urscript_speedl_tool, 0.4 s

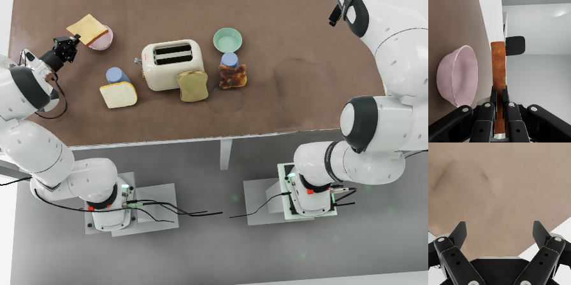R 411 877 689, -1 100 1, 65 0 76, 88. L -551 1037 722, 57 11 81, 8 -99 8, 9. Camera 1145, -1 96 27, 100 1 0

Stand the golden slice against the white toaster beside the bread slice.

speedl(in_tool([0.000, 0.000, 0.000, 0.00, 0.00, 0.00]), a=5) # right
rq_move(1) # right
speedl(in_tool([0.000, 0.014, -0.002, 0.01, 0.00, 0.01]), a=5) # left
rq_move(229) # left
